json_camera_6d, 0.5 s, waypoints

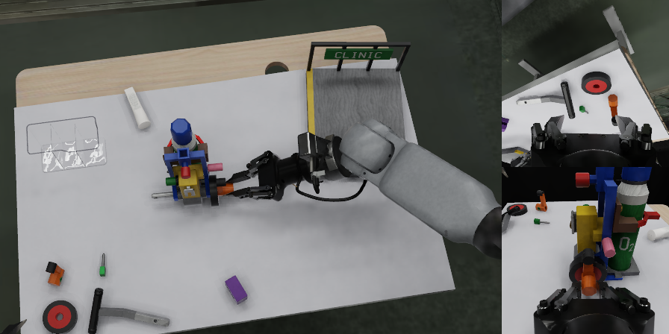R -45 43 1306, -83 25 49, -8 -93 35, 21. L -345 276 1141, 28 -37 89, -92 -38 13, 76. Camera 1270, 0 -35 -94
{"right": {"position": [-0.045, 0.043, 1.306], "rotation": [-0.548, -0.248, -0.799, -0.081, -0.935, 0.346], "gripper": 0.021}, "left": {"position": [-0.345, 0.276, 1.141], "rotation": [-0.290, 0.848, 0.445, -0.916, -0.380, 0.128], "gripper": 0.076}}

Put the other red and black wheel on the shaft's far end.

{"right": {"position": [-0.045, 0.042, 1.306], "rotation": [-0.548, -0.248, -0.799, -0.082, -0.935, 0.346], "gripper": 0.000}, "left": {"position": [-0.361, 0.291, 1.198], "rotation": [-0.303, 0.852, 0.427, -0.915, -0.385, 0.120], "gripper": 0.076}}
